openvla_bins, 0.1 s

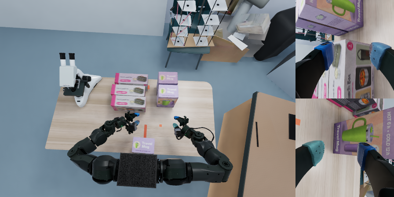R 172 142 1050, -55 -46 70, 4 -85 -53, 50. L -63 123 1051, 69 -35 63, -3 86 51, 50. Camera 1230, 0 -33 -94

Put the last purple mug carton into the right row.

119 145 120 129 127 128 137 117 146 121 129 129 129 140
